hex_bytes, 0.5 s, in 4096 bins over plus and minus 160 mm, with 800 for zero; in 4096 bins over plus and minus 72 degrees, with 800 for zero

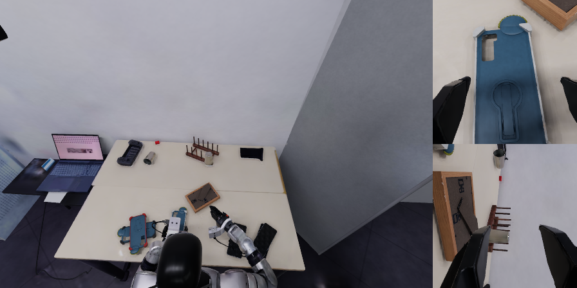R -3 888 418, -68 13 72, -9 -99 10, 45. L -176 974 373, 2 63 78, 99 8 -9, 82. Camera 1036, 2 71 70, 100 -2 0

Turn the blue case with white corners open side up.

8008008008008008007477487F382F86D7CD82D00D
